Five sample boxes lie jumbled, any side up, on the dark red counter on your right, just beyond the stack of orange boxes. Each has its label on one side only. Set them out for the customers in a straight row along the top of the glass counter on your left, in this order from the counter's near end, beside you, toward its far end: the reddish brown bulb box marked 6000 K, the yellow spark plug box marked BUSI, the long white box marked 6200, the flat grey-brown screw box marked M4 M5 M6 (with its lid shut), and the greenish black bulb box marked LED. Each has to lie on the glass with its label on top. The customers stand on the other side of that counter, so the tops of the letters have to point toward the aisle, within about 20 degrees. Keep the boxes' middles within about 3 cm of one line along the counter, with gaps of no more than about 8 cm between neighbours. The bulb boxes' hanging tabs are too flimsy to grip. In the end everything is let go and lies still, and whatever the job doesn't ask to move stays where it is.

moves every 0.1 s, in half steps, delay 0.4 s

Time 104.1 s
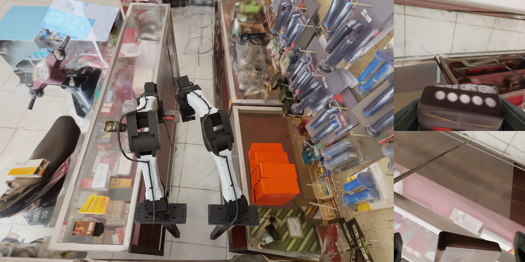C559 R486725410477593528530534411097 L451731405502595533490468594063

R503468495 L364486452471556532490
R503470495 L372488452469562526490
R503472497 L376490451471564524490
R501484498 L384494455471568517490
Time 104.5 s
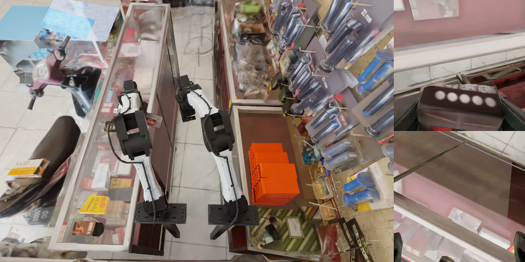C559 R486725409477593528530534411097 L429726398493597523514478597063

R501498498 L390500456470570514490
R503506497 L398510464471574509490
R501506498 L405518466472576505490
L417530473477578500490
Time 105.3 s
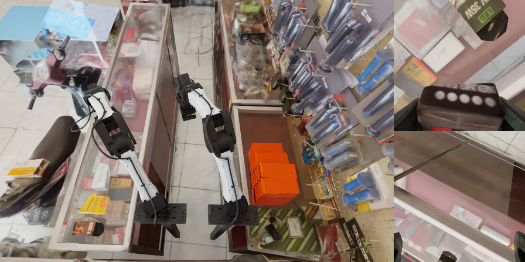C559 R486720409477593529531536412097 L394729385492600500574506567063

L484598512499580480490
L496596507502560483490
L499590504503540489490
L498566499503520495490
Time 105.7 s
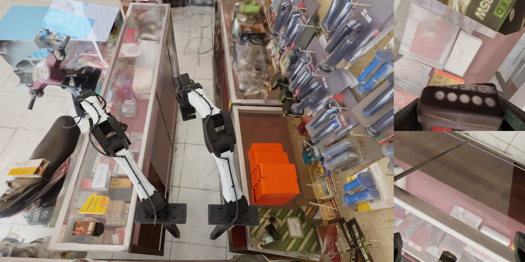C559 R486720409477593529531536412097 L385741385497600494595505532063

L501558487499508494490
L503548481496502493490
L503542481494500493490
L501528481496500493490
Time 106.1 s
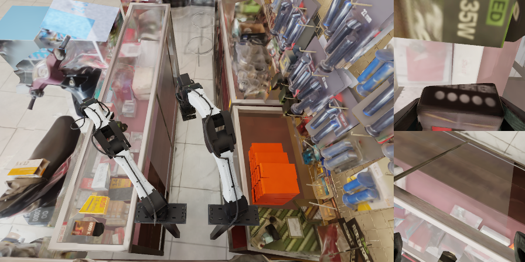C559 R486720409477593529531536412097 L385754388501600496600499508063

L500518485
L499514486
L499514486
L499514486
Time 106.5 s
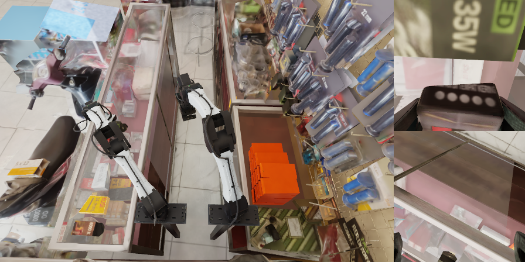C559 R486720409477593529531536412097 L386760388502600496600498505063

L499514486
L499514486497498497537
L499514486497498497537
L501512489498498499524
L503506497
L504498501
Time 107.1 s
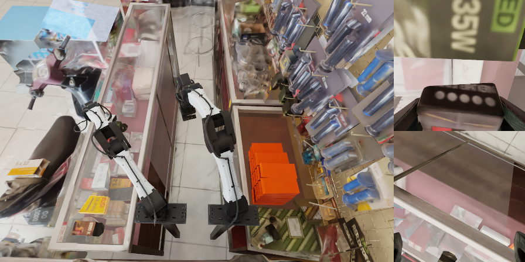C559 R486720409477593529531536412097 L385761388503600496600497504068

L501490504
L498478507
L495462512503500503500
L491444515505500505500
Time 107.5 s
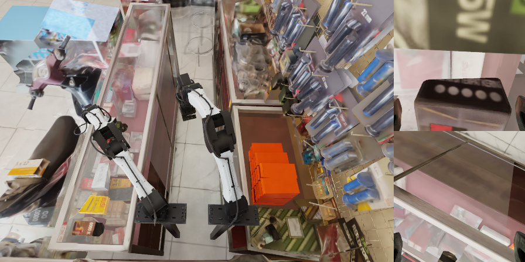C559 R486720409477593529531536412097 L385763385504600494600496505098

L490436517508500506500
L491428515505500505500
L488412519508500506500
L484418525511500510500
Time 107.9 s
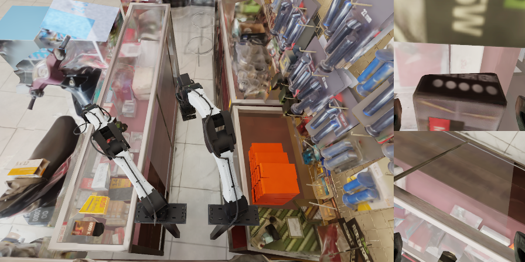C559 R486720409477593529531536412097 L386762385505600493600495505098

L490442517508500506500
L495454512505500505500
L491462515506500507500
L494474510
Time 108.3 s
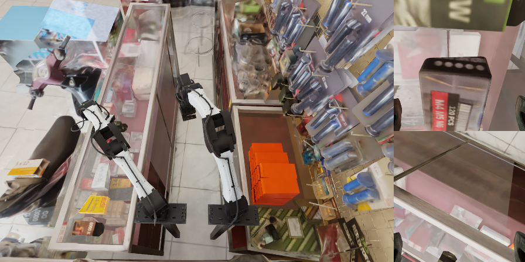C559 R486720409477593529531536412097 L386755385506600493600495505098

L494478510
L494486510
L498492507
L497492505
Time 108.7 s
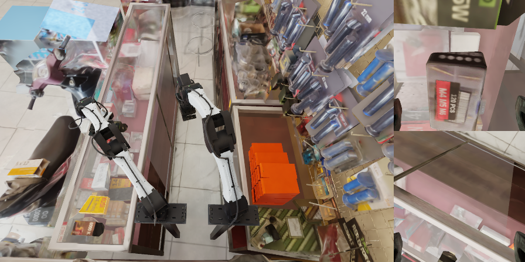C559 R486720409477593529531536412097 L385750385505600493600495505098

L495494505
hold
hold
hold
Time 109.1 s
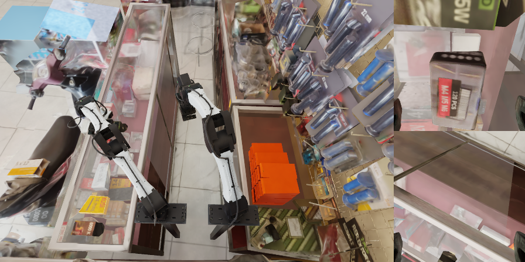C559 R486720409477593529531536412097 L385748386504600495600496505098

hold
hold
hold
hold
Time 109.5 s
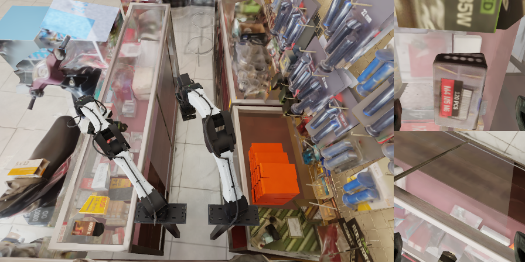C559 R486720409477593529531536412097 L384748386504600495600497505098

hold
hold
hold
hold
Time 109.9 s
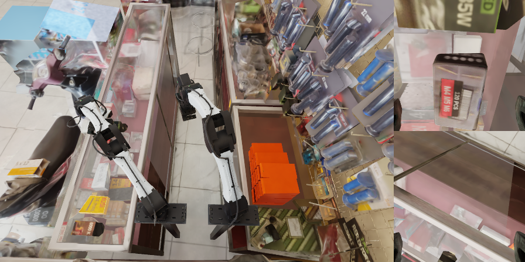C559 R486720409477593529531536412097 L384748387503600495600497505098

hold
hold
hold
hold
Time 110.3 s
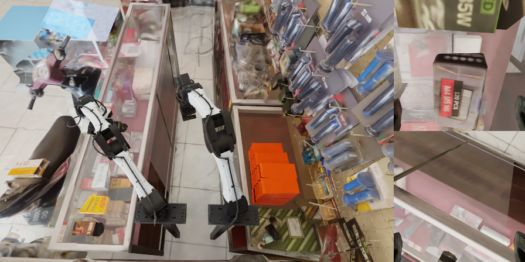C559 R486720409477593529531536412097 L384748387504600495600497505098

hold
hold
hold
hold
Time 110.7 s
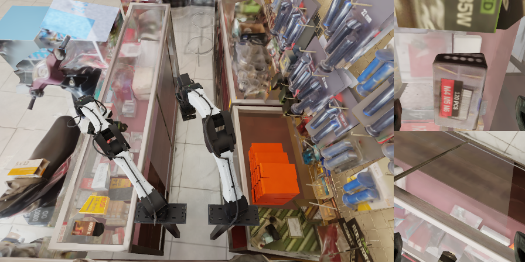C559 R486720409477593529531536412097 L384748387504600495600497505098

done
